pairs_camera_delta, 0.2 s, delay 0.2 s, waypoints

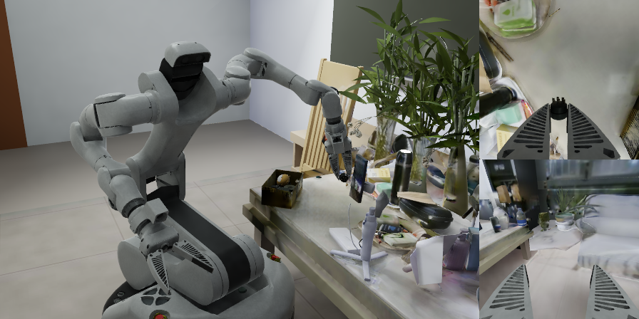R -121 289 1167, 62 59 -52, -75 23 -62, 119. L 415 64 1927, 24 87 43, -96 16 21, 31. Base. Camera 846, 0 -94 -34

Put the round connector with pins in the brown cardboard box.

R: position x=+0 y=+0 z=+0 | L: position x=-60 y=-3 z=+9 rotation rx=-1.9 ry=-15.2 rz=-4.3 grip=-6 | base forward=+0 left=+0 turn_left=+0.0
